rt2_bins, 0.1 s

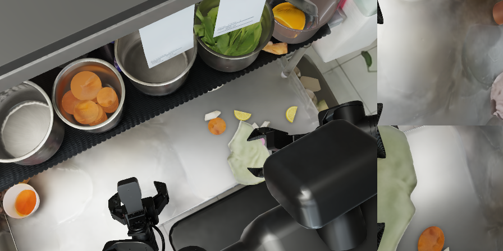R 216 -58 17, 30 59 -75, 88 -47 -1, 82. L 269 270 109, 60 -11 -79, -18 -98 0, 94. Camera 105 194 1273, 21 -11 -97, -45 -89 0

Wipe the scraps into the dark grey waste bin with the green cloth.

0 128 118 128 128 129 129 40 128 128 128 128 128 128 2
